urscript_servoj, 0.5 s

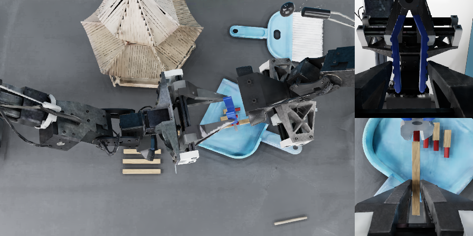R joints -14 -8 48 18 34 -39, 43 -160 74, -8 33 -94, 98 21 -1, 7. L joints -2 18 32 161 43 12, 27 -77 161, 19 -97 -14, 98 19 -1, 35. Camera -171 -8 809, 27 1 -96, 2 -100 -1
servoj([-0.2379, -0.1358, 0.8363, 0.3067, 0.5880, -0.6828]) # right
rq_move(229) # right
servoj([-0.0344, 0.3168, 0.5568, 2.8075, 0.7573, 0.2045]) # left
rq_move(124) # left

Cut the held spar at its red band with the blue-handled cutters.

servoj([-0.2321, -0.1325, 0.8304, 0.3026, 0.5888, -0.6764]) # right
rq_move(255) # right
servoj([-0.0455, 0.2539, 0.6064, 2.7871, 0.7472, 0.2211]) # left
rq_move(70) # left
